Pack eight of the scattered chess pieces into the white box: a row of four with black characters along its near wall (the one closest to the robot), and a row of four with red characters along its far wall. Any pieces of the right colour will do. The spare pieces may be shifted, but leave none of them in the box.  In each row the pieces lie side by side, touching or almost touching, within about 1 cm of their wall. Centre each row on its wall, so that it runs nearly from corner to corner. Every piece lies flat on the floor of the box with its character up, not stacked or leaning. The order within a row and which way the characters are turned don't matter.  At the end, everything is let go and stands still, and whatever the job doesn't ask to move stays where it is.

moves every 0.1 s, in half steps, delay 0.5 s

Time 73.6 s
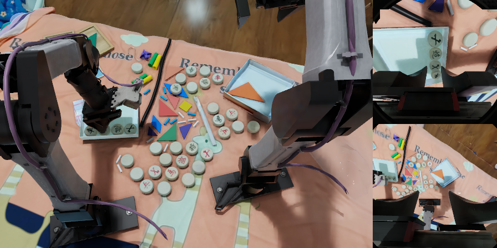C564 R540601363492589545597497522087 L444671334528594481507478403040

L577482454505448492500
L582488451503442489500
L583490448503438489500
L582492446501438487500
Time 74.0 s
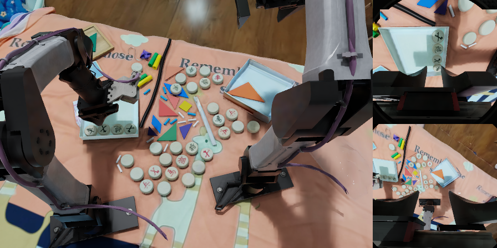C564 R540601363492589545597497522087 L444663336527596494510491401040

L581494445501436487500
L576496445501434490500
L572498445501434490500
L567502449500432493500
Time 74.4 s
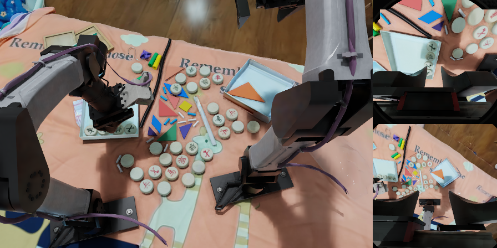C564 R540601363492589545597497522087 L454661329527596504531495405040

L564504448500432493500
L564506451503430493500
L560506453503430493500
L539502471503444493500
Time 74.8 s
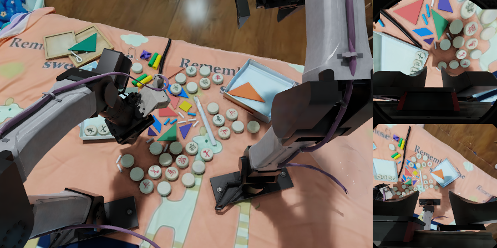C564 R540601363492589545597497522087 L467661321529595514554496416040

L531504478504446495500
L532504480507452493500
L537504477507456493500
L525502487507464496500
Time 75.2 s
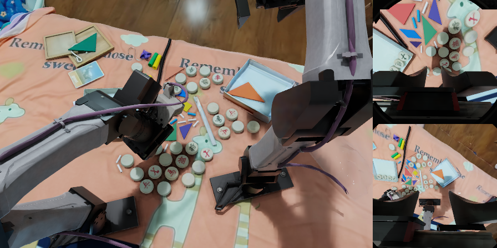C564 R540601363492589545597497522087 L479662312527594521573495432040

L519504493507466496500
L517508494507470496500
L516512492505474497500
L514512492505478497500
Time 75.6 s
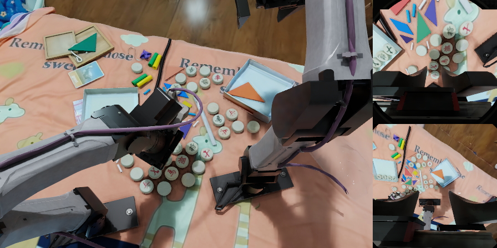C564 R540601363492589545597497522087 L485664307522594527586494449040

L512510493506480499500
L512510493506480499500
L513510494505482497500
L510508496505484497500
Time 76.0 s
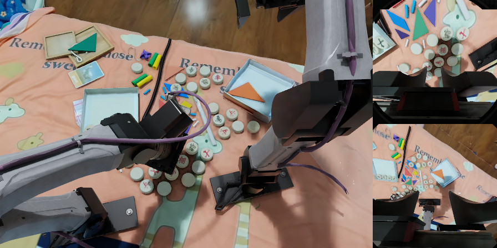C564 R540601363492589545597497522087 L489665305520593531592494461040

L505504497504488500500
L503502498504490500500
L503500501504494500500
L501500502504496500500
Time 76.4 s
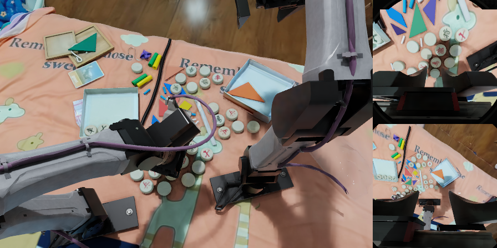C564 R540601363492589545597497522087 L491667303518593533594494468040

hold
L503512501501500502500
L504522500499500506500
L505528497495502508500
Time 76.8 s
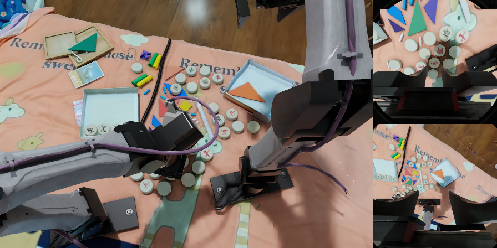C564 R540601363492589545597497522087 L492668302516593534596494472040

L504524495495504508500
L506514499
L509510499
L511510498500502500500
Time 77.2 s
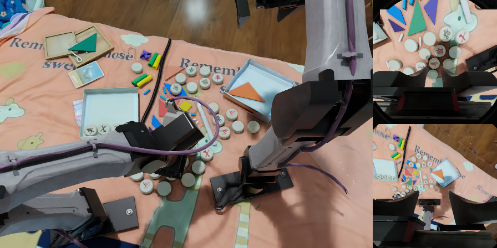C564 R540601363492589545597497522087 L492669303515593534596494473040

L505510497
L505510497499502503500
L508508497
L508508497500502500500
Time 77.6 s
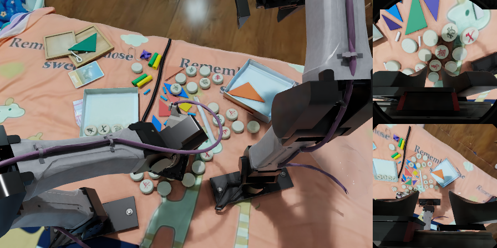C564 R540601363492589545597497522087 L492673302510594531596498473040

L508504497
L508502497
L509500499
L509498499
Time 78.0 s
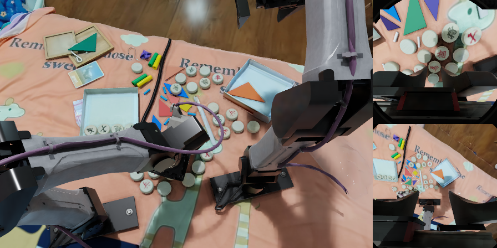C564 R540601363492589545597497522087 L491675302509595530596500473040

L508498497
L508498497
L508498497
L508498497
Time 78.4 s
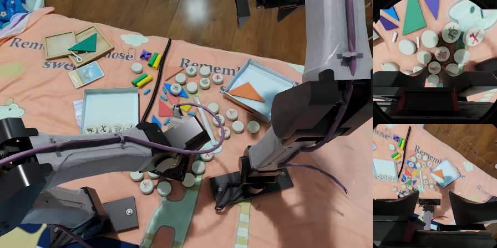C564 R540601363492589545597497522087 L491676302507595529596501473040

L508498497
L506498499
L503498498
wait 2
L502498499500500500460
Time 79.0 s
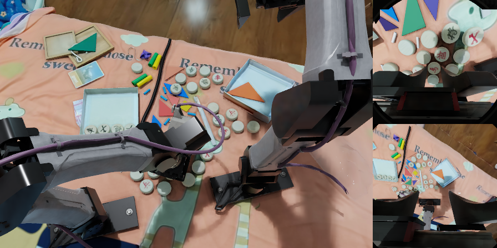C564 R540601363492589545597497522087 L492676302508595529596500472040

L502498499500500500460
L502498499502500499465
L501498502502500499465
L501498502500500500465
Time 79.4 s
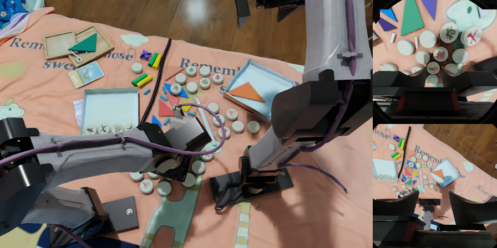C564 R540601363492589545597497522087 L492676302508595530596500472040

L502484503503500493490
L505470504507500489490
L505452504509500485490
L500442500510500482490
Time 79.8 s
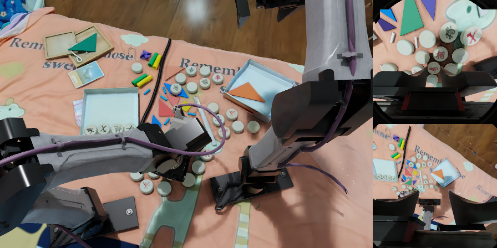C564 R540601363492589545597497522087 L492676302509595529596500471036

L485448521512512493490
L474456542512526504490
L462468559513538513490
L464468570514546515490
L470466576516552514490
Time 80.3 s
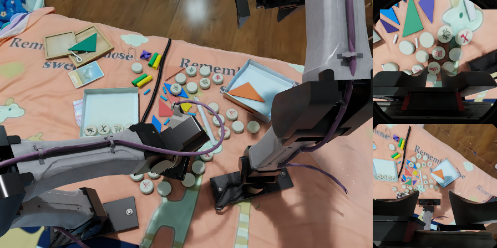C564 R540601363492589545597497522087 L493671302514593533596496471036

L472466579517554513490
L472470579517556513490
L470474580517556515490
L469478578517556515490
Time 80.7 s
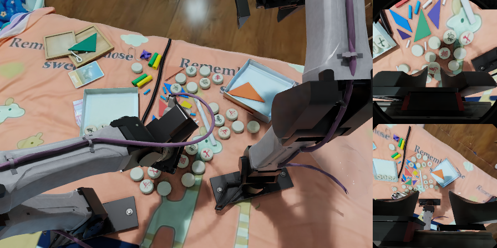C564 R540601363492589545597497522087 L488667308515592535593499462036

L470478580517556515490
L470480580517556515490
L469480583517556515490
L468480581517556515490
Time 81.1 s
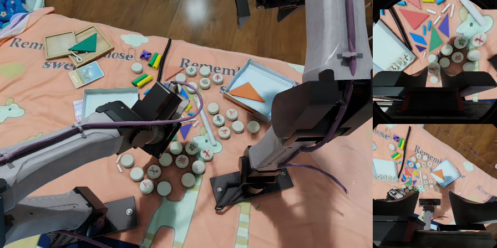C564 R540601363492589545597497522087 L481665319516591538582509443036

L469480583517556515490
L469482583518556514490
L469484586518556514490
L482484561514542510490
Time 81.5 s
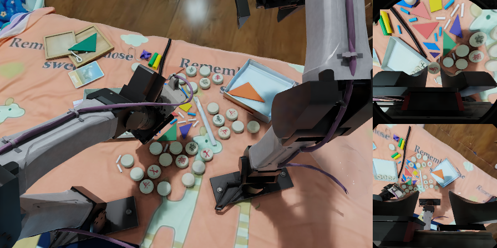C564 R540601363492589545597497522087 L474664330517591539565520427036

L487484558513540509490
L487484558513536506490
L483486560513534506490
L491484546512526504490
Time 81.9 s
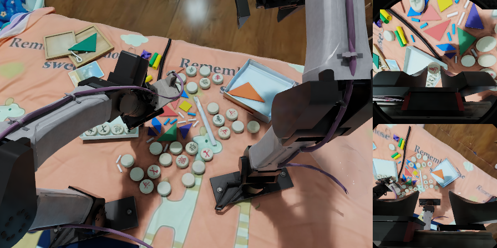C564 R540601363492589545597497522087 L467664341518590540544529415036

L495488541511524503490
L494488539510520501490
L493492538510518501490
L495490536509516499490
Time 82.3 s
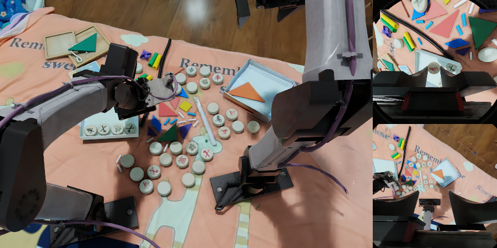C564 R540601363492589545597497522087 L463665348520590540526535410036

L495490534509514499490
L495492534507514500490
L495490534507514500490
L496490531508510497490
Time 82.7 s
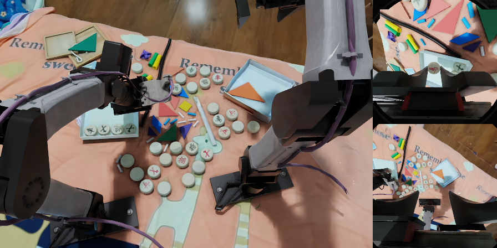C564 R540601363492589545597497522087 L461666351521589540515538409036

L499486529508508497490
L502484522507504496490
L503486520504502495490
L503486520504502495490
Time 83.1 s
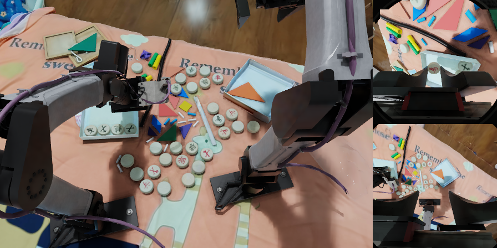C564 R540601363492589545597497522087 L459667354522589540508539408036

L503486520504502495490
L503484520504502495490
L503484520504500495490
L502484518504500495490
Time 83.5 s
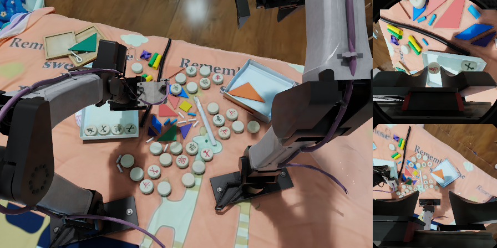C564 R540601363492589545597497522087 L459668355522589541504541409036

L502486518504500495490
L502486518504500495490
L502486518504500495490
L502486518504500495490
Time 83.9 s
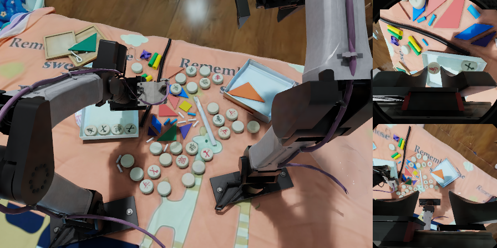C564 R540601363492589545597497522087 L459668355522589541504541409036

L501486516504500495490
L501488513
L503492508
L501494506
L501494506
L501494506
L501494506
L501494506
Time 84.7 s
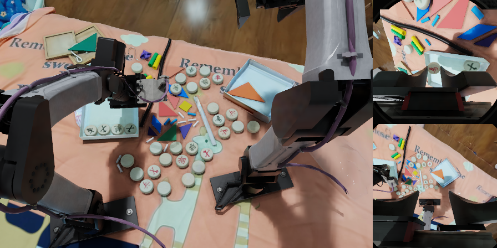C564 R540601363492589545597497522087 L459666357523588542504542409036

L500496504
hold
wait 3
L501514502497500499490
L502522503
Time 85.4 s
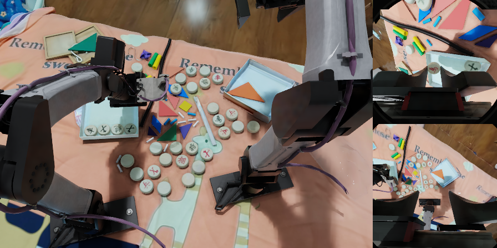C564 R540601363492589545597497522087 L459666357524587542504543410036

L505528504496502500490
L504524502
L504522500497502502490
L504518500497500502490
L504516500
L504514500
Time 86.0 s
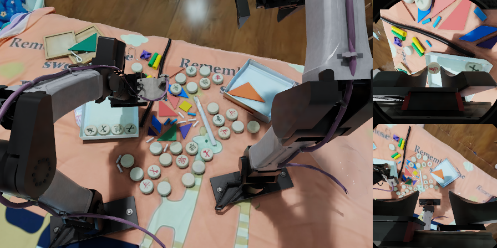C564 R540601363492589545597497522087 L459668358524588541504541409036

L504510500498500501490
L503510498
L503508498
L504504500
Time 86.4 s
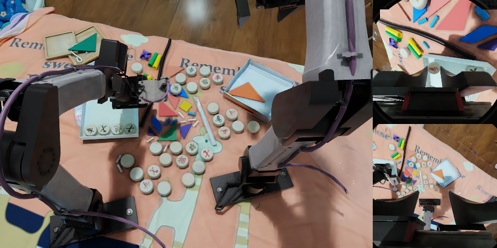C564 R540601363492589545597497522087 L459671358524589539504539408036

L504502500
L504502500
L504502500
L504502500
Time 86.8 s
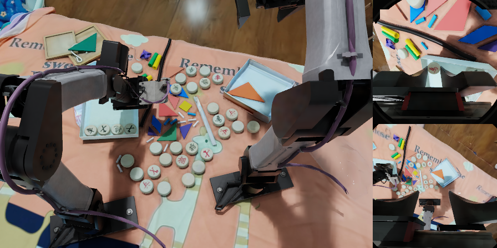C564 R540601363492589545597497522087 L459673358524589538504538408036

L504502500
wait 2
L503502505503500501490
L505502508
L505504508503502501490
